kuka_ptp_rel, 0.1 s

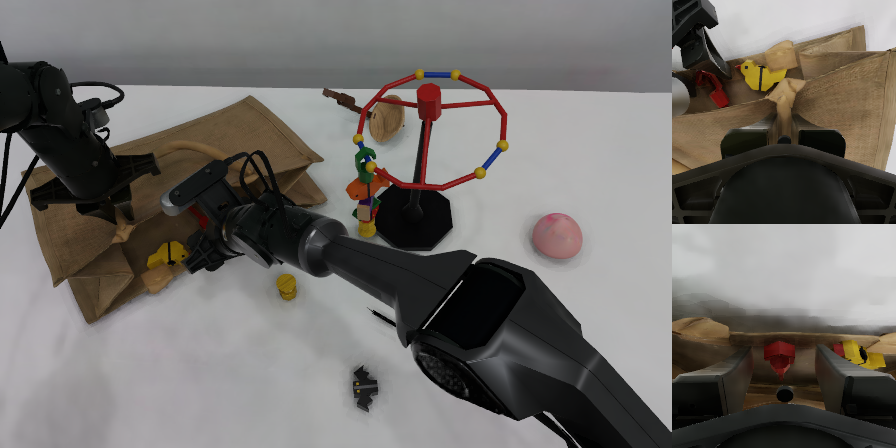R joints 45 155 -122 -8 24 11, 409 195 37, 43 46 -77, -72 69 1, 50. L joints -1 114 -77 -1 52 -20, 393 302 117, 7 -3 -100, -35 93 -6, 12. Camera 4 1 698, 54 4 -84, 3 -100 -2

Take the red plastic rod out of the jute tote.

R: PTP_REL {A1 -0.03, A2 -0.10, A3 0.15, A4 0.04, A5 -0.06, A6 -0.06}
R: GRIP(49.6)
L: GRIP(0.0)
